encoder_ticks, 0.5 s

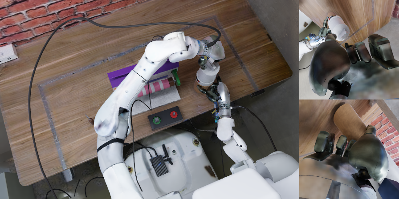R joints -96 -7 -3 -125 -21 -17 -30, 442 -271 98, 90 41 -18, -41 91 2, 71, tips 36 -121 244, 36 -207 245, 32 -140 150, 53 -143 142, 67 -149 120. L joints -20 4 65 -75 22 -34 -52, 444 -248 329, -3 -3 -100, 19 -98 2, 41, tips -9 141 240, -9 194 238, 4 149 142, 22 153 132, 41 163 118. Camera 101 162 1357, 28 -12 -95, -39 -92 0
958,1972,2009,626,1809,1852,1702,71,36,-121,244,36,-207,245,32,-140,150,53,-143,142,67,-149,120,1824,2097,2787,1193,2299,1659,1452,41,-9,141,240,-9,194,238,4,149,142,22,153,132,41,163,118

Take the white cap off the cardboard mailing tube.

958,1972,2009,626,1809,1852,1702,27,36,-121,244,36,-207,245,32,-140,150,53,-143,142,67,-149,120,1772,2013,2811,1360,2316,1544,1504,40,-9,141,240,-9,194,238,4,149,142,22,153,132,41,163,118
